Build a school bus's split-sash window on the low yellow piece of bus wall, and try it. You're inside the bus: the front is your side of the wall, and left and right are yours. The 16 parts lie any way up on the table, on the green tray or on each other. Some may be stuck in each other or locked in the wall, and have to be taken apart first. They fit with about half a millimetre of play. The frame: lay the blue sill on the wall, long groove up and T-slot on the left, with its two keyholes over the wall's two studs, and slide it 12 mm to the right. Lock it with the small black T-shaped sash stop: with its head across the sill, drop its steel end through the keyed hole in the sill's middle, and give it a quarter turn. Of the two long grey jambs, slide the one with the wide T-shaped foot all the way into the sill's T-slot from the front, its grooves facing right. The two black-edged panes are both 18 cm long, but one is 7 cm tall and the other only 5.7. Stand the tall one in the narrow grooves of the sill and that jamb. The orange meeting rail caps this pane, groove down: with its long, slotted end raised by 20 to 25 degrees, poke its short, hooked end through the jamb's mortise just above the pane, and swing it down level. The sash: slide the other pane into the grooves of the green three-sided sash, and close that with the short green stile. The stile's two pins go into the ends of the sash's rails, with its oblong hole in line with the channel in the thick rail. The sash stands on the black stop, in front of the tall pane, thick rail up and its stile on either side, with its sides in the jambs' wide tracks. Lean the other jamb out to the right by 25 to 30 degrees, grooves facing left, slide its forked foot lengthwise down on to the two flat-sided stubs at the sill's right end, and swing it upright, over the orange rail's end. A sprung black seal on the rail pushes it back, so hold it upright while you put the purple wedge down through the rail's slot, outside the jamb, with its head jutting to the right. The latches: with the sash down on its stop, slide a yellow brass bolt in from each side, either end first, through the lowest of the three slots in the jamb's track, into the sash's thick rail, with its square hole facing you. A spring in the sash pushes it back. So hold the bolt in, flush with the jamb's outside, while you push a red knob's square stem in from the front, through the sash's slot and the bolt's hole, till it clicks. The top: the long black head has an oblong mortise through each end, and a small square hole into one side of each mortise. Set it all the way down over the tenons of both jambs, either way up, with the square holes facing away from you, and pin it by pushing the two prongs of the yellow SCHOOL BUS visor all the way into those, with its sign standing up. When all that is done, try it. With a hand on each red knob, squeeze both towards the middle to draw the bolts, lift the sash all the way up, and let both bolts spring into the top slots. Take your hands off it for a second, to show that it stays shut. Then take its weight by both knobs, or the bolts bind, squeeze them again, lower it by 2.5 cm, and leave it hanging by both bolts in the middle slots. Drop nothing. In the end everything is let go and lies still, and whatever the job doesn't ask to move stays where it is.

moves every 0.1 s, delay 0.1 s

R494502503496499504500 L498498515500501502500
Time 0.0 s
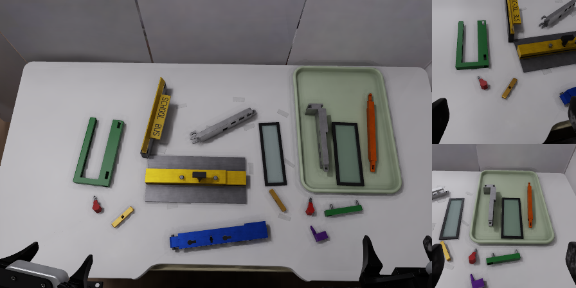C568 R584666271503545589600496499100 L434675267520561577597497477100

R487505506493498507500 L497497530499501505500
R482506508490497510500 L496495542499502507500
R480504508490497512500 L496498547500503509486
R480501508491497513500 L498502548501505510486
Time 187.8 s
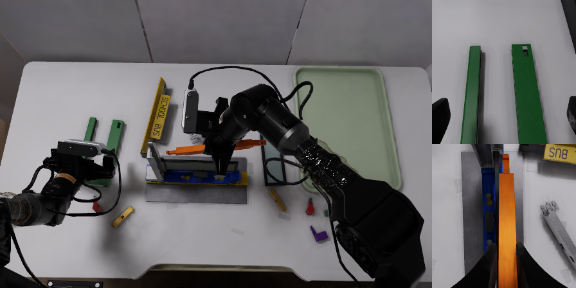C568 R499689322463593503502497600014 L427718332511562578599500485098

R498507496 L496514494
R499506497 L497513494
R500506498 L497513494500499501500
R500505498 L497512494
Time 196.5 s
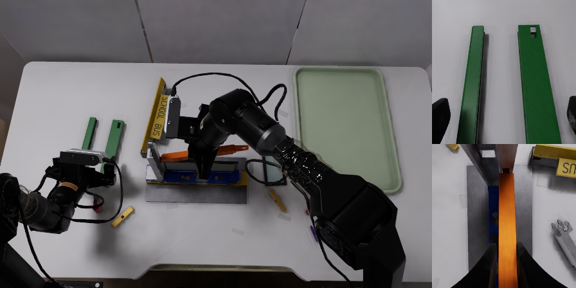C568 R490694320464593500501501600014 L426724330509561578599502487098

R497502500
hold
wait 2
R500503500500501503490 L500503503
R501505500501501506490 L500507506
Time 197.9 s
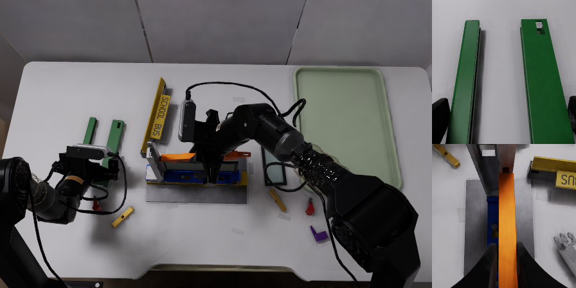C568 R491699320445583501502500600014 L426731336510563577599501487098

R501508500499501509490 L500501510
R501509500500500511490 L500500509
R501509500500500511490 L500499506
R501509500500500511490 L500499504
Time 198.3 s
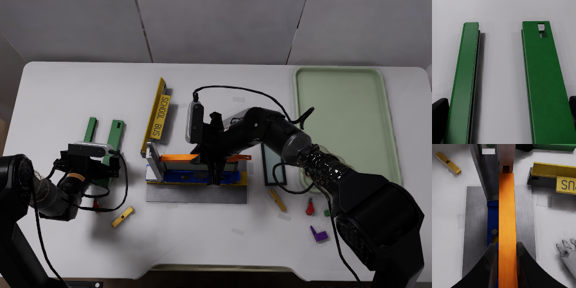C568 R491701320436577501502500600014 L426732337510562578599501487098

R501509500500501512490 L500498504
R500507499499501508490 L500498505
R500504500499500505490 L500497505
L500497505
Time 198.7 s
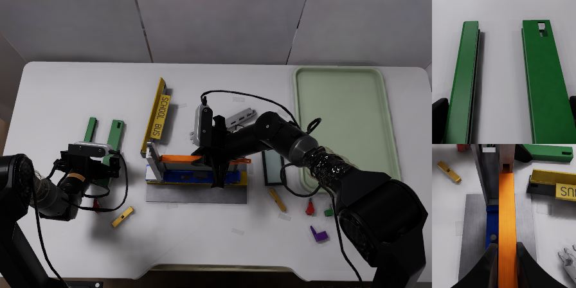C568 R491703320430571502502499600014 L426732337510563577599501487098

R500502499 L500497505
L500497505
L500497504
L500497505
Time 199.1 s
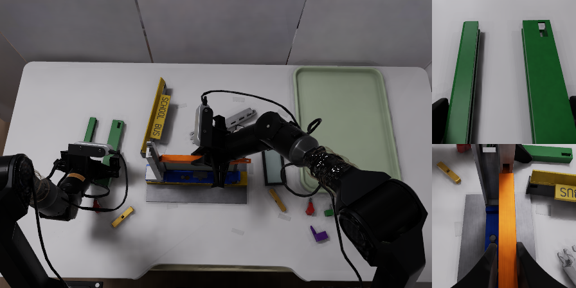C568 R491703320429571502501499600014 L426732337510562578599501487098

L500498504
L500498503
L500498503
L500498503
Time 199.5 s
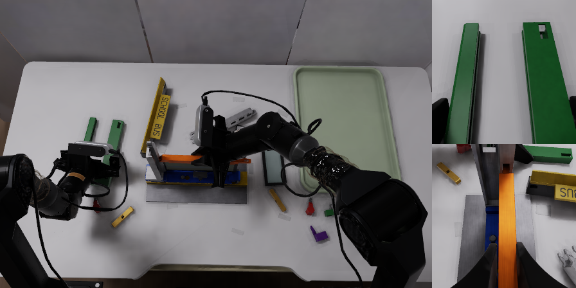C568 R491703320429570502502499600014 L426732337509562578599502487098

L500498503
L500498503
L500498503
L500499502
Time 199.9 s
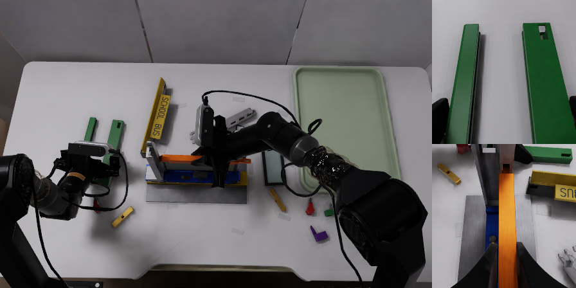C568 R491703320429570502502499600014 L426732338509562578599502487098

hold
hold
hold
R500501500500500499514 L501499501
R500501500500500499511
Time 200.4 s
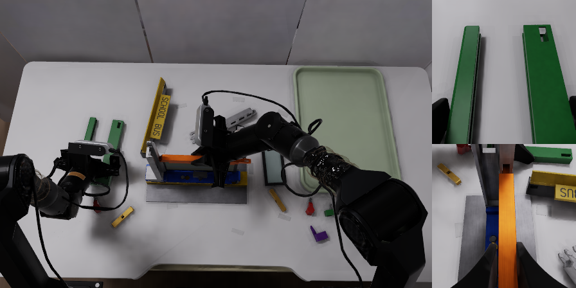C568 R491703320429570502502500600015 L426731338509562578599502487098

R500500500500501500508
R500498500
R501497499 L500500500500499499460
R502498498 L500500500500499499460
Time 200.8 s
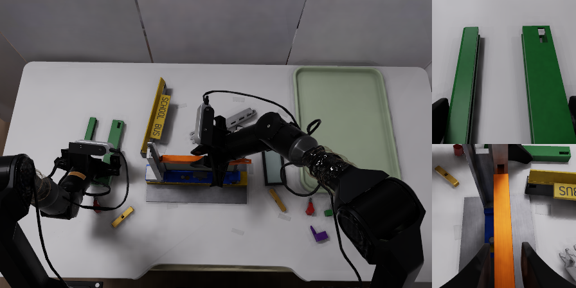C568 R491703321428569502505502600024 L427731338509562578599502487093

R502498498502498499500 L500500500500499499460
R502498498502498499500 L500500500500500499460
R502498498502498499500 L500500500500500499460
R502498498502498499500
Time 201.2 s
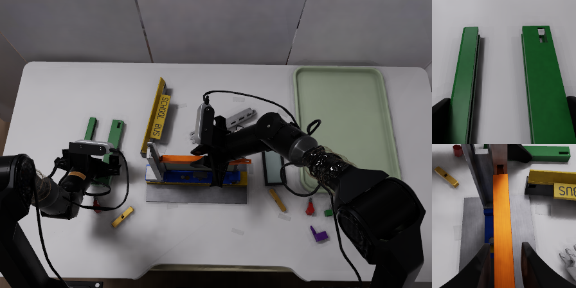C568 R491704321428570502505502600024 L427731338509562578599502487093

R502498498502498499500
R502498498502498499500
R502498498502498499500
R501498498
R501498499
R501497499
R501497499
R501497499
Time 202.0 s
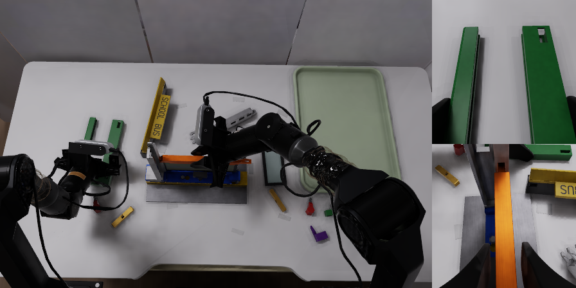C568 R491704321428570502505502600024 L427731338509562578599501487093

R501497499
R501497499
R500497500
R500497500
R508491499 L500492500
R515485498501498499500 L500485500
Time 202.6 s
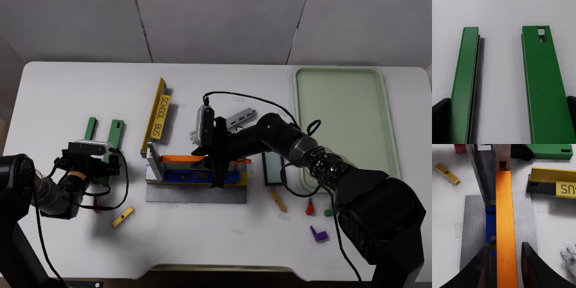C568 R491704320429570502504501600024 L426731338509562578599500488093

R520479498 L500479500
R523477499 L500475500
R526479505494503499500 L494474510501500508490
R529482512490507497500 L489473520502500514490
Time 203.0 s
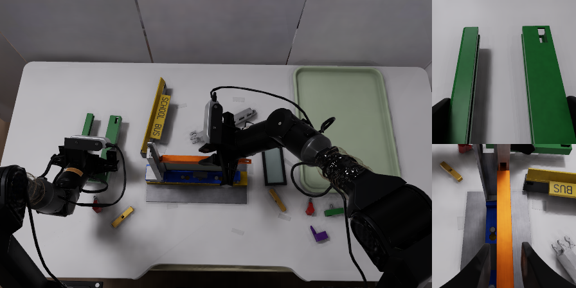C568 R498697321429571502503500600024 L426724339509562578599500489093

R526484515489508497500 L488476523502500516490
R523486516490510496500 L493469522505502515490
R522489516491511496500 L500462520507505514490
R522492516491512495500 L505457519508507513490
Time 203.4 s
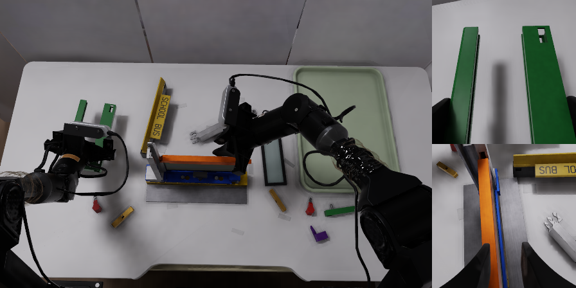C568 R506694326432574502515511598024 L424716346501560580598516487093

R522495516492512495500 L510454516510508512490
R521497515492512495500 L513453512510509511490
R521499514492512495500 L515453509511509510490
R520501513492513494508 L517452506512510510490
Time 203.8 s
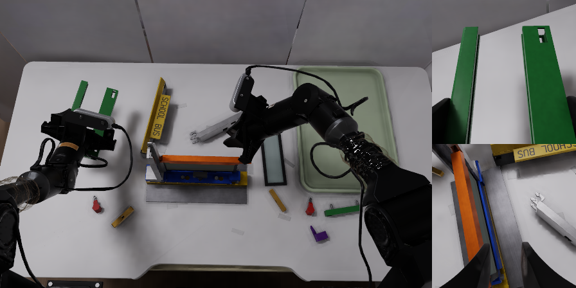C568 R512693330437577505529518594024 L427703350503553585594529480093

R520504512492514493508 L519452504512510510490
R519506510492513493500 L520455502512510509490
R519508509491513493507 L522456499512511509490
R519509508491514493507 L523455497513512509490
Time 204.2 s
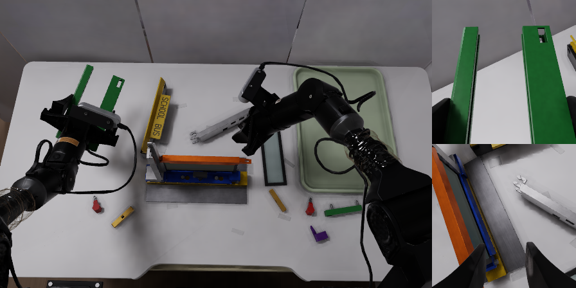C568 R518694333443582507544523587034 L433690351507543590589538474093

R518509507492513493500 L523458495513512508490
R518511505492513493507 L525460492513512508490
R518512504491513493507 L527461489513512508490
R517511504492513493500 L526463488513512508490
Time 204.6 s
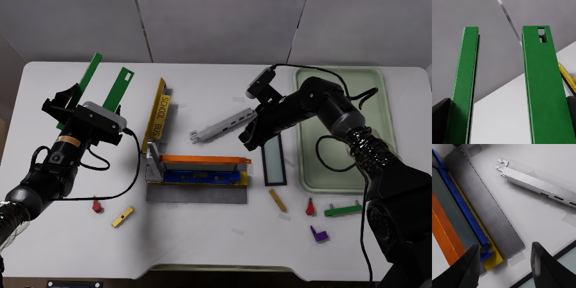C568 R523697334451587508557526578043 L440678349516533593582548469093

R517512503492513492507 L527463486514512507490
R517513502492514492506 L530464484514513507490
R516512501492512492500 L528466484513513506490
R516513499492513492507 L529468482514513506490
